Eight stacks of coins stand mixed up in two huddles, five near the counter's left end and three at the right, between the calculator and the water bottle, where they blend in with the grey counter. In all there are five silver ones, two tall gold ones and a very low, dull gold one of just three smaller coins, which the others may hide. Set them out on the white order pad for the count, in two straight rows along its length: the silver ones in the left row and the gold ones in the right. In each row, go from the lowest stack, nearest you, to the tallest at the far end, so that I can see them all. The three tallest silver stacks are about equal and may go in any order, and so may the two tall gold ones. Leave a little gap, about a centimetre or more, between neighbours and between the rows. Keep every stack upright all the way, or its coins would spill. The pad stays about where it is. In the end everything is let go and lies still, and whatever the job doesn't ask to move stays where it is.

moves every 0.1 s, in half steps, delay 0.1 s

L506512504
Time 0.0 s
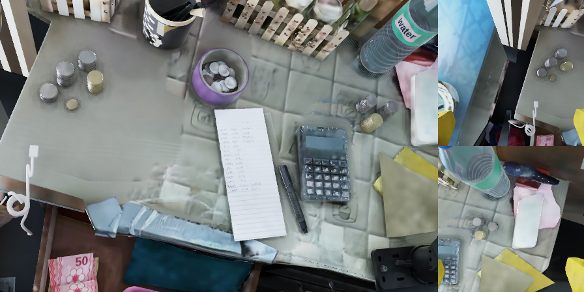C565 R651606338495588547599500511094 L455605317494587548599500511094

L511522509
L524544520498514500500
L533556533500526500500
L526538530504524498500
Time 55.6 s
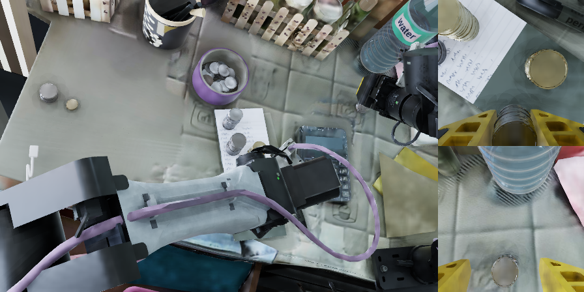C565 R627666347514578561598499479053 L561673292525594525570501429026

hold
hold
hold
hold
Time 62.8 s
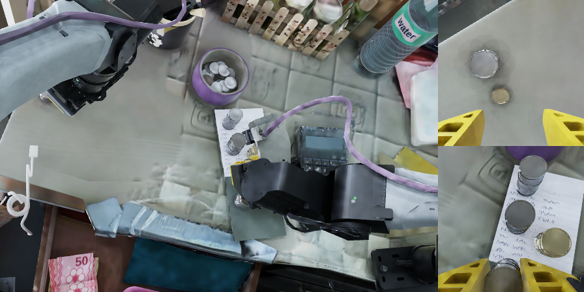C565 R557668305476581554591500541023 L488670331480596519563498577046

R500502504508504503490 L485522487492498503500
R500500504508504503490 L483520485492498503500
R498496504508504503490 L483516485492498503500
R496492506508504503490 L483514483492498505500
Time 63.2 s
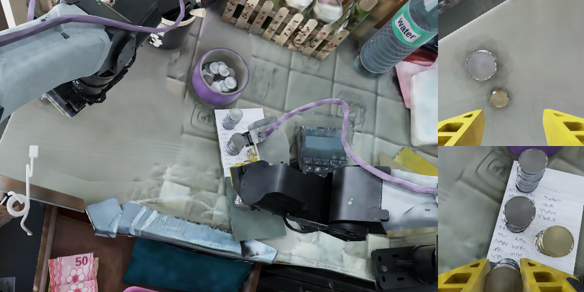C565 R558669305476581554591500541023 L488671331481596520563497577046

R496492506508504503490 L483512483492498505500
R498492504508504501490 L483510483490498505500
R498492504508504501490 L483510483490498505500
R498492504508504501490 L483510483490498505500
R498490504508504501490 L483510483492498505500
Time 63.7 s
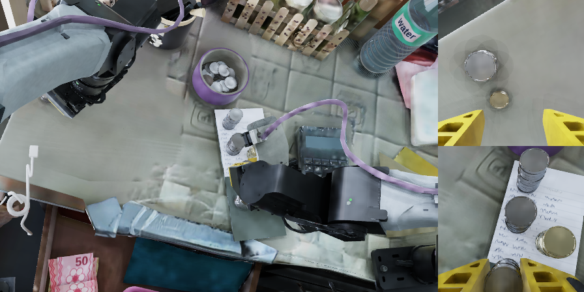C565 R557669305476581554591500541023 L488672331480596520563497577046

R498490504508504503490 L483508483492498503500
R498488504508504503490 L485508483492498503500
R498488504508504503490 L485508483492498503500
R498490504508504503490 L485508483492498503500
R498490504508504503490 L485508483492498503500
R498490504508504503490 L485508483492498503500
R500490504508504501490 L487506483492498503500
R500490504508504501490 L487506483492498503500
R500490504506504501490 L487506485492498503500
R500492504506504501490 L489506487494498503500
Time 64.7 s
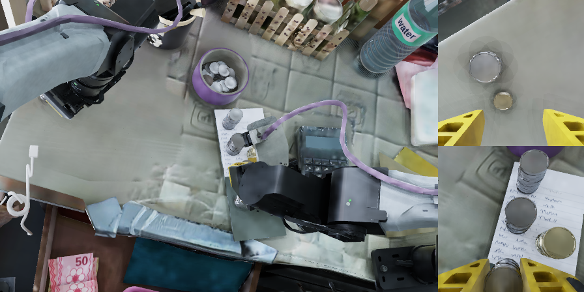C565 R557669305476580555591500541023 L487672330480596518563499578046

R498492504506504501490 L491506487494498503500
R498492504506504501490 L491506487494498501500
R498492502506504501490 L491506487494498501500
R498490502506502503490 L493506489494498501500
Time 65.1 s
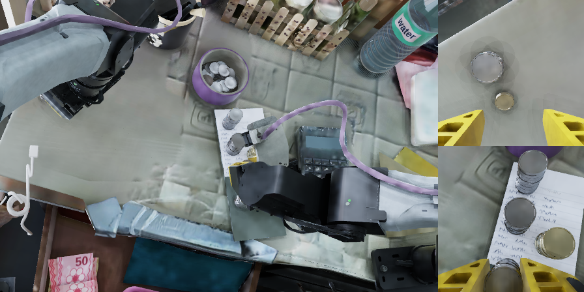C565 R557669305476580555591499541023 L486672330479596518563499578046

R498490502 L493504489
R498490504 L493504489
R500490504 L493504489
R500490502 L493504489
R500490502 L491508485494500501500
R500490502 L489512483
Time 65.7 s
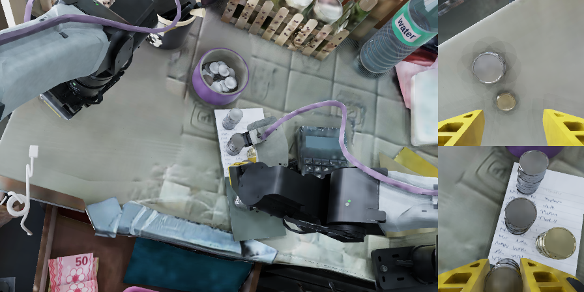C565 R557669305476580555591500541023 L486673329479596517562500578046

R500490502 L491512483
R500490502 L495510490
R500492502 L500508498
R500492502 L502508502
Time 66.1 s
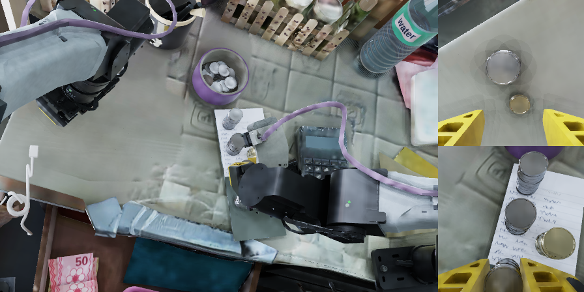C565 R557669305476579556591499541023 L484675327477596514562503578046

R500494502 L504510504
R500494502 L504512502
R500494502 L504516502
R500494502 L504518502
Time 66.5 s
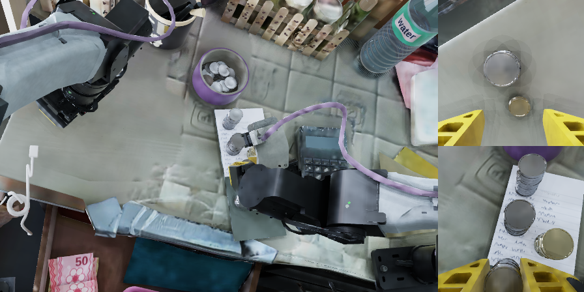C565 R557669305476579557591498540023 L484676327478596515562502578046

R498494502 L504518502
R498494502 L504518502
R498494502 L504516500
R498494502 L504516500
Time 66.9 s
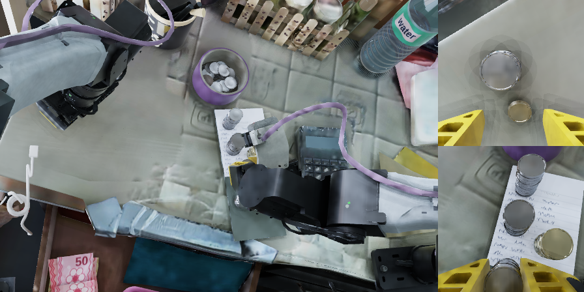C565 R557669305476579557592498540023 L484678327478596515562502578046

R498494500 L504514500
R498494500 L504512502
R498496500 L504510502
R498494500 L504510500
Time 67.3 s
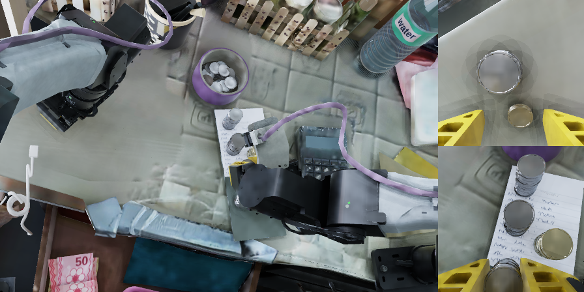C565 R557669305476578557592499540023 L484680328478596515562502578046

R498494500 L502512500
R498496500 L502512500
R498496500 L502512500
R498496500 L504512500
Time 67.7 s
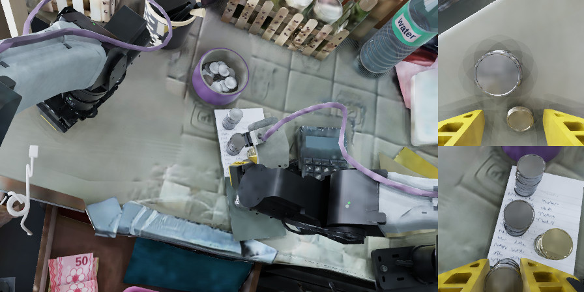C565 R557669305476578557592499540023 L484681327478596515562502578046

R498496500 L500500500
R498496500
R498496500 L500498500
R500496500 L500496500
R498496500 L500494498
R500496500 L500492498
R500496500 L500492498
R498502502 L502494502502500500500
R498510504 L503494506
R498518504 L503494506
R500526504 L505494506
R502530504 L503494506
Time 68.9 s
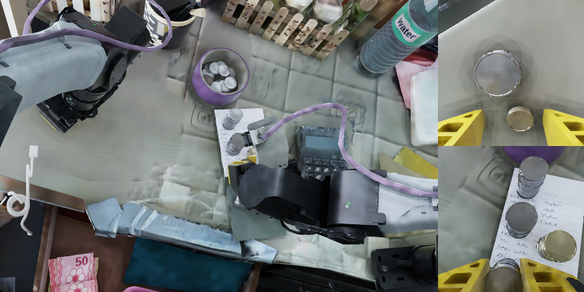C565 R557669305474578558592501540023 L484681327478596515562502578046

R502530504 L503494506
R504528504499502494514 L503494506502500500460
R504524502499502494513 L503494506502500500460
R506522503499502494512 L503494506502500500474
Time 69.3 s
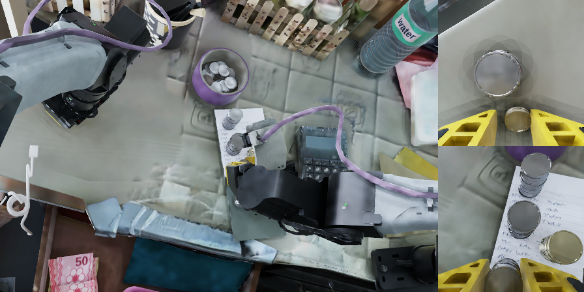C565 R556670306474577558592501539035 L484681328478596515562502578017

R506522503499500494500 L503496506502500500483
R506524501497500492500 L504498504502500500483
R506524499497500492500 L502498502500500502483
R508526499497500492500 L500498500
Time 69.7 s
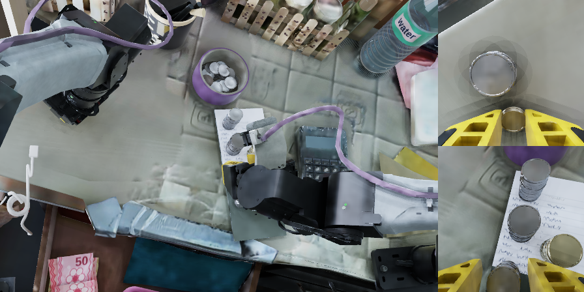C565 R556670306473576559592502539035 L485680328478596515562501578017

R508526499497500492500
R508520499495498492500 L500484500
R508514497495498490500 L500470500
R508500497495498490500 L510444495502508500490
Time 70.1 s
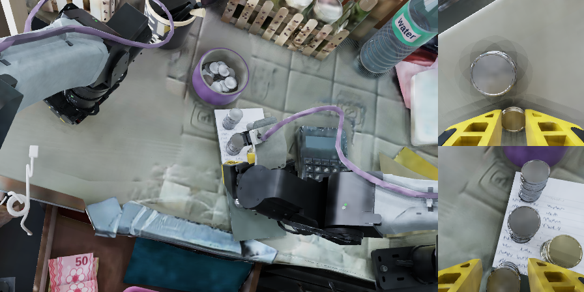C565 R556669306473576559592502539035 L485679328478596515562502578017

R508486497495498492500 L521422488502512500490
R506484497495498492500 L521424488504514500490
R510474499497498494500 L540426479504522498490
R514466497497498494500 L555438467504528498490
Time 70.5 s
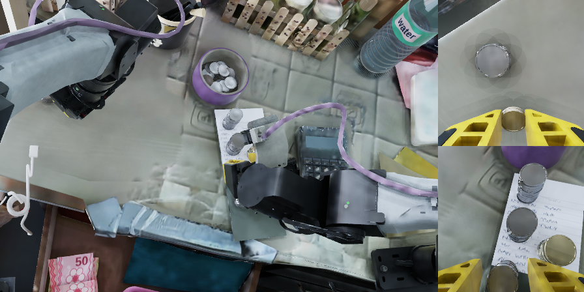C565 R556667306475577559592500539035 L488672328479596516565502576017

R516462499497498494500 L562446461502532500490
R526460500497500494500 L572454458502536500490
R536464501495500494500 L574462460504538498490
R542470502495500492500 L571468462504536498490
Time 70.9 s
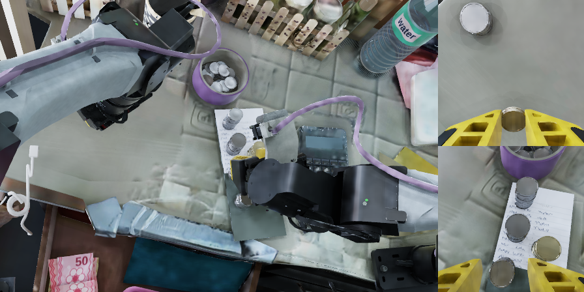C565 R558660306474576559592501539035 L500668321481596518577503564017

R556478503495498492500 L571474462504540498490
R570486506495498490500 L575474464504540496490
R574498506495498488500 L569480470504538498490
R576504502493496487500 L571484468502540498490
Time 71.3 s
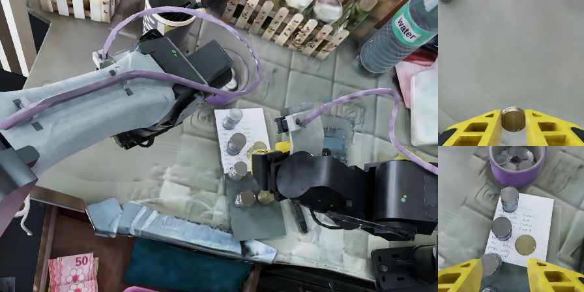C565 R565653307473575561593503537035 L511666315485596523587502549017

R576508502493494487500 L573490466502542500490
R570512500491494487500 L565496467500538500490
R570512500491494489515 L567500464500540502490
R572514498491492489515 L571500464500542500490
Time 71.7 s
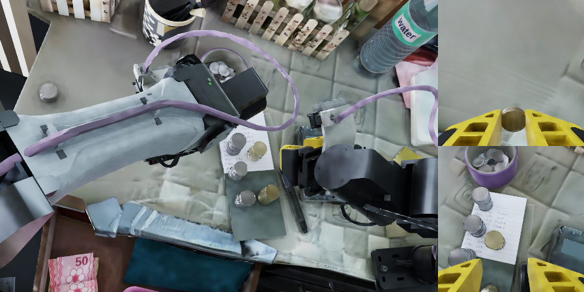C565 R575651309474574562593503537042 L522665309490596525595501532018

R569518496491492487508 L567498470500538500490
R569516496491492489513 L571498464500540500490
R569516496489492489513 L575498462500542500490
R565518493489492487506 L567498466498538500490
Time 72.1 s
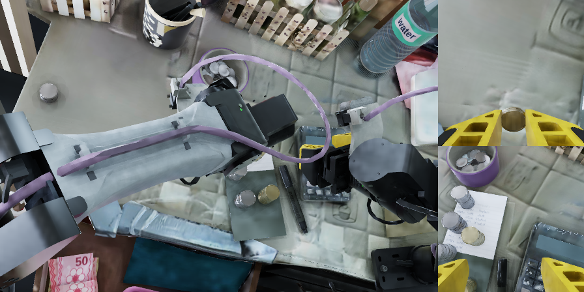C565 R586649310474574562593502536062 L533665304495596527599501514018

R565516493489492489512 L572498460498542500490
R567518492489490489512 L574498460498542500490
R565522491489490487507 L568500462498540500490
R563520491489490487513 L574500458498542500490
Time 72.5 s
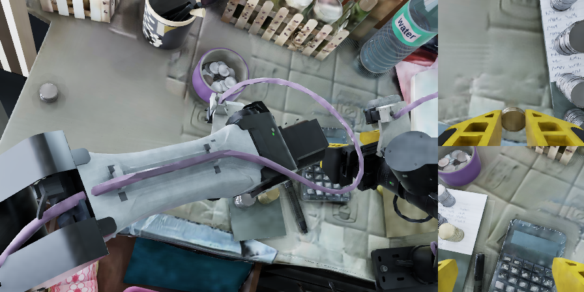C565 R597648312475574563594502535077 L545664298501596528600501493018

R561520491489488487513 L574500454498542500490
R561522491487488489507 L576500458498540500490
R559520489487488489508 L576502454498540500490
R553520486487486489508 L578502454498540502490
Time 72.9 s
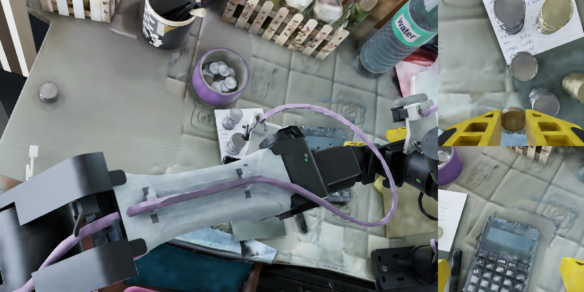C565 R607646314476573564594502534091 L557665293506596527597501476018

R548524484487486489500 L572504456498538502490
R550524484487486491500 L570512454498538502490
R547522486485486491500 L564518455498534502490
R535522485485484493500 L549516464498528502490
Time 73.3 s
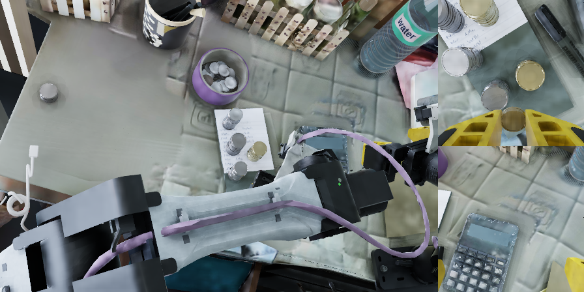C565 R616646314478574564595501532093 L567666287509596526593502462018

R530522482487482493500 L539522469498522502490
R524522482486482495500 L530524474498518502490
R519522484486484495500 L528522480498514500490
R515520483486484497500 L521522484498510498490
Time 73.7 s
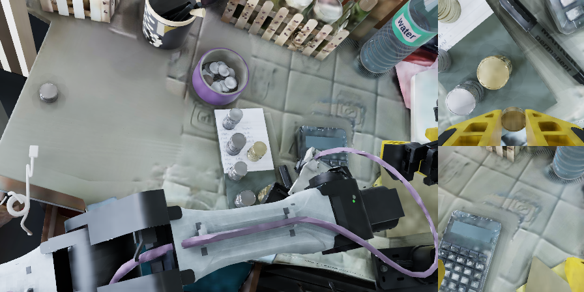C565 R622645315478574564595499532093 L572670285509596525590503456018

R511520483486482497500 L515518485498508498490
R511516485488484499500 L515514487498508496490
R501518484488484499500 L515514489498508496490
R497516484488484501500 L513518489498506498490
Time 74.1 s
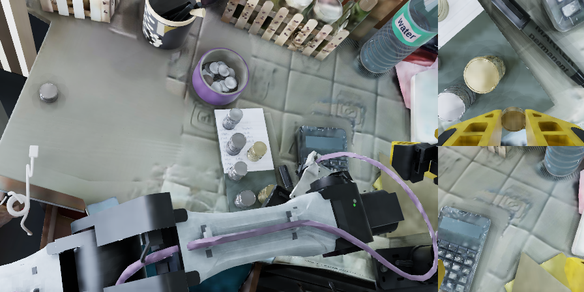C565 R627645315479575563594498533093 L573671284510596525589503455018

R499516486490484501500 L511518489498506498490
R503514488490488501500 L511520489498506498490
R501512488490488501500 L511518489498506498490
R497514486490486503500 L509518489498506498490
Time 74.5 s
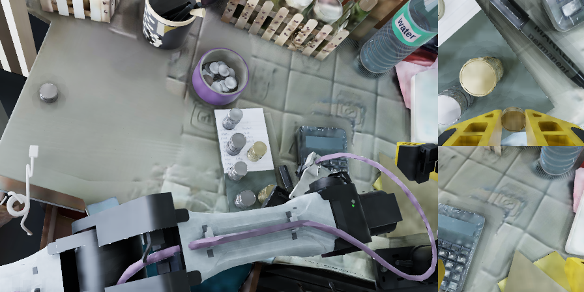C565 R629645315480575563594497534093 L573672284510596525589503455018

R495512488490486503500 L509516489498506498490
R489510487492486503500 L509516489498506498490
R485512487492486503500 L511512489498506498490
R485510487492488503500 L511510489498506498490
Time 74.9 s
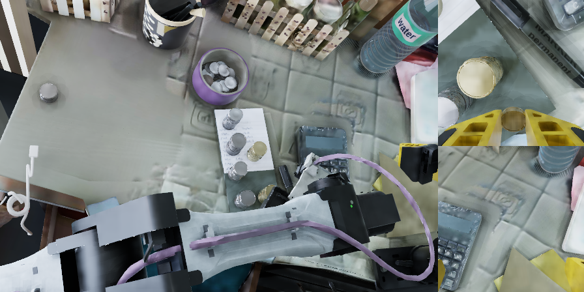C565 R630646315479576562594497535093 L573673284510596525589503455018

R487510489492490503500 L509510489498506498490
R487510489492490503500 L509510489498506498490
R487510489492490505500 L509510489498506498490
R487510489492490505500 L509510489498506498490
R487510489492490503500 L509510489498506498490
R487510489492490503500 L509508491500506498490
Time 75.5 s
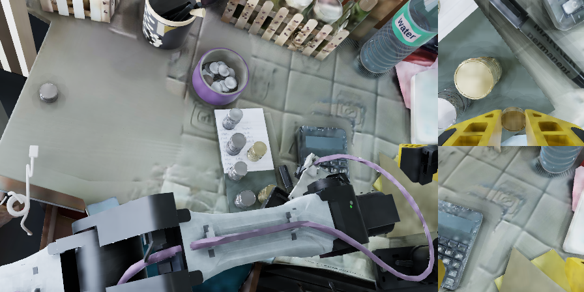C565 R630646315479576562593497535093 L573674284510597524589502454018

R487510489492492503500 L507504493
R489510491492492503500 L504502496
R489510491492492503500
R487510489492492505500
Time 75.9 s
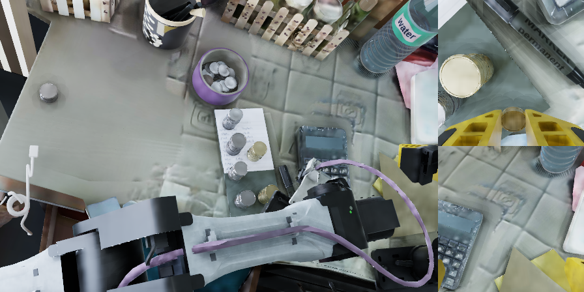C565 R630646315479576562593497535093 L574674282511596524588502453018

R487510489492492505500
R489510489492492503500
R489510489492492503500
R489510489492492503500
R487510489492492505500
R487510491492492505500
R487510491492492505500
R489510491492492503500
R489510491492492503500
R489510491492492503500
R489510491492492503500
R489510491492492503500 L500506500
R487510491492492505500 L500514500
R487510491492492505500 L502520500
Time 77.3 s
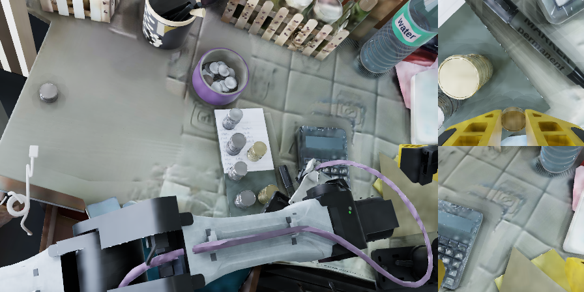C565 R630646315479576562593497535093 L574676282511597524588502452018

R487510491492492503500 L504524500
R489510491492492503500 L506520501
R489510491492492503500 L504520500
R487510491492492505500 L504514500500500500514
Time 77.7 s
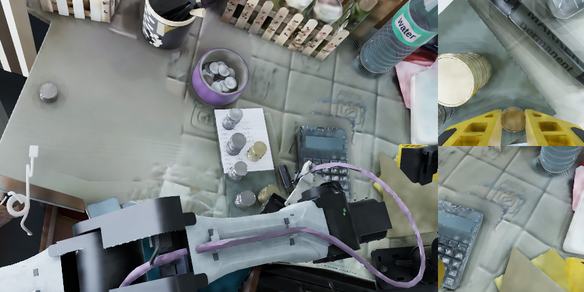C565 R630646315479576562593497535093 L574678282511596524588502452018

R487510491492492505500 L504510500500500500513
R487510491492492505500 L502510500500500502511
R489510491492492503500 L502508500
R489510491492492503500 L502508500
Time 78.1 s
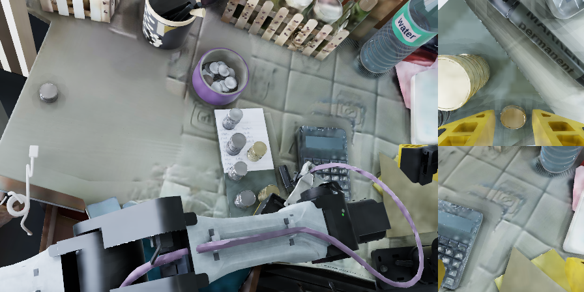C565 R630646314478576561593498536093 L574679282511596524588502452029

R489510491492492503500 L502504500
R491510491494492503500
R491510491494492503500
R491510491494492501500 L504486500
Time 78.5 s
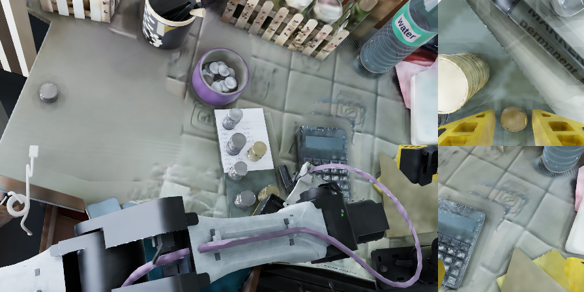C565 R629646314478576561593498537093 L574679282511597524588502452029

R493510491494494501500 L504472500
R493510491494494501500 L500448502
R493510493494494501500 L492434503
R493510493494494501500 L465436515
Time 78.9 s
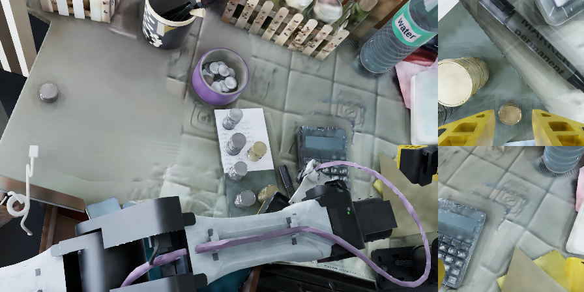C565 R629646314477576561593498537093 L575674283512596524588501452029

R493510493494494501500 L439438527500498502500
R495510494494494501500 L440442525
R495510494494494501500 L438438539503496492500
R493510493494494501500 L442444545503498486500
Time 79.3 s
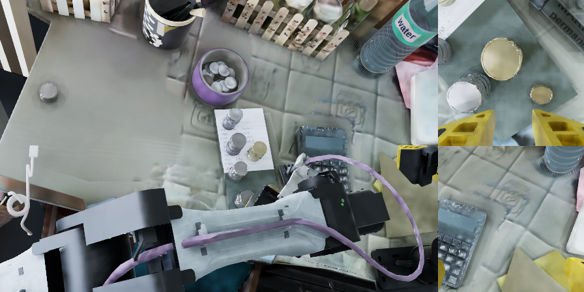C565 R629646314477576561593498538093 L565671285507597523588505452029

R495510494494496501500 L432456548503498488500
R495510494494496501500 L461458539503498486500
R495510494494496501500 L464460541505498484500
R495508494494496501500 L457466538505500486500
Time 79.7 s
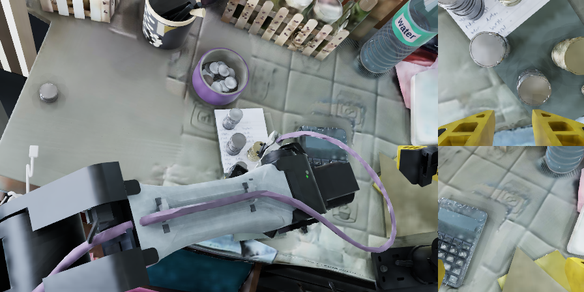C565 R629646314477576561593498538093 L555669291507597524589505454029

R495510494494496501500 L436470543505500488500
R495510494494496501500 L456464540505498486500
R495508494494496501500 L460462543505498486500
R495508494494496501500 L456466540505500486500
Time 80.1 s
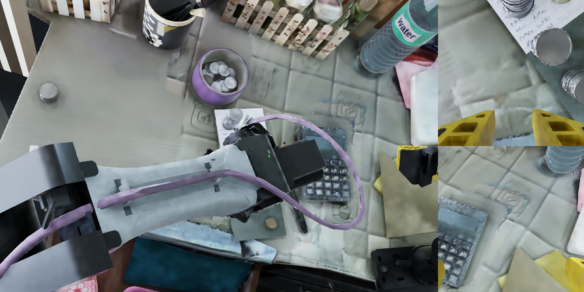C565 R629646314477576560593498538093 L544668296507597525589505455029

R495508494494496501500 L436472543505500488500
R495508494494496501500 L451472538505500488500
R494508496494496501500 L456468540507500487508
R496506496 L456470540507502487508
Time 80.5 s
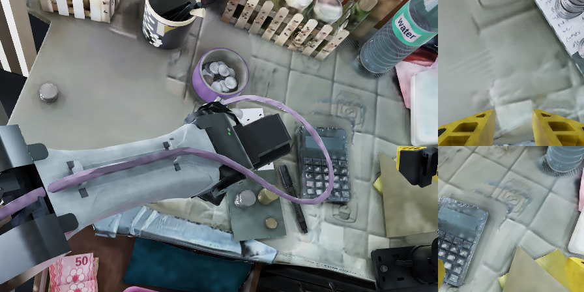C565 R628646314476577559592499539093 L534668301507596526590505456033

R498504498 L438474543505500488500
L455472538505500488500
L457470538507500489506
L453474538507502489506
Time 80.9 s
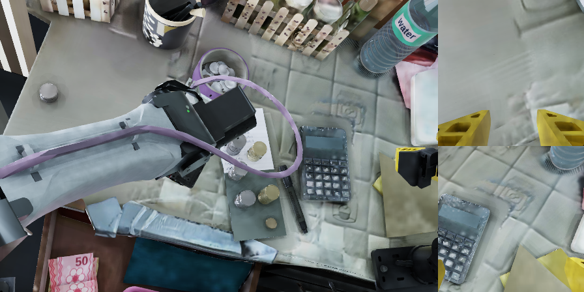C565 R628647313475577558592500539093 L524668307508596527591504458039

L436476541507500491500
L451474538507500491500
L455474538507502489507
L451476538507502489507
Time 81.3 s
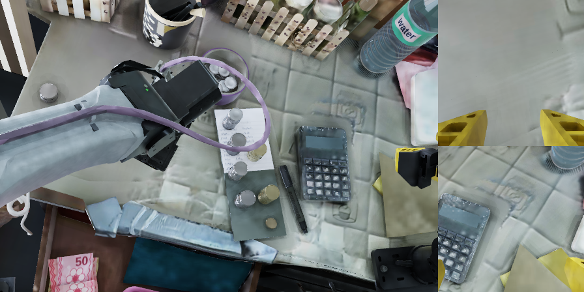C565 R628647313475578558592500539093 L514667312508596527591504459045

L434478543507502491500
L451476536507500491500
L455476536509504491506
L453478538509504491506
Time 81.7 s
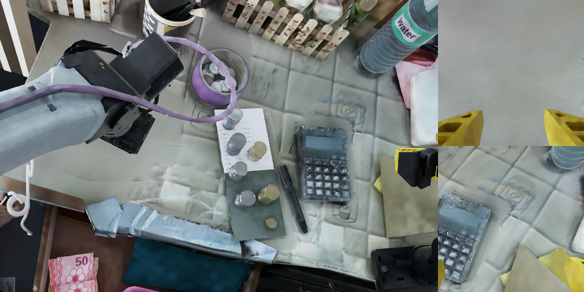C565 R628647313475578558592500540093 L503667317509596528592503461051

L436480543509502491500
L451478536509502491500
L455476536509504491500
L453478538509506491500
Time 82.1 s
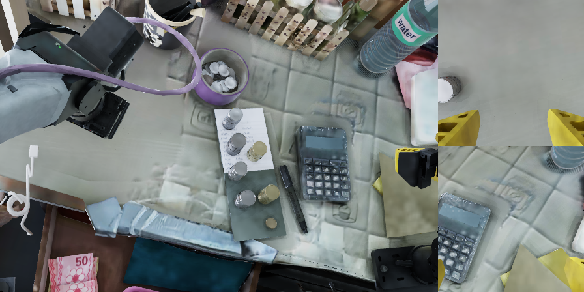C565 R628647313475578558592500540093 L492667323509595528592502462053

L449480538509504491500
L442484539509502493500
L453486534509504493500
L463486531511506493500
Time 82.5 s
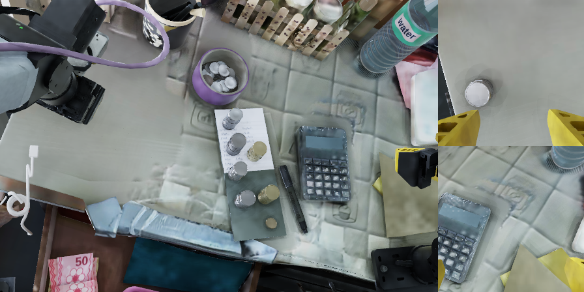C565 R628647313475578558592500540093 L482668328510595529593502463053

L470494528509506493500
L478498522509504493500
L484500521509504493500
L491500517507504493500
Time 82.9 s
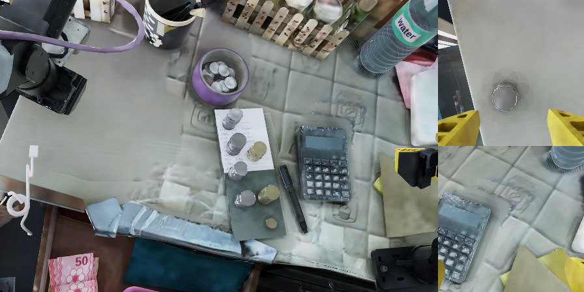C565 R628647313475578558592500540093 L477669330510595530593502462053

L495502516504502494500
L497506514504502494500
L499510510504502494500
L499512508503500494500
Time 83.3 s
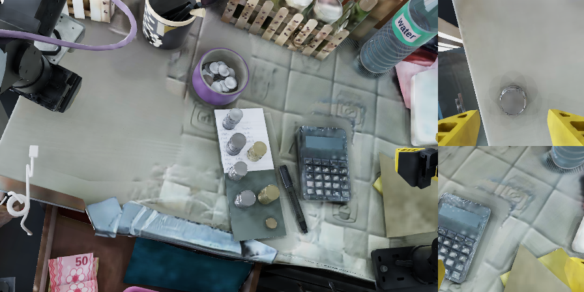C565 R628647313475578558592500540093 L476670331511594531592502461053

L501510508503500494500
L503508510504500494500
L501506508504500494500
L501502508504500494500
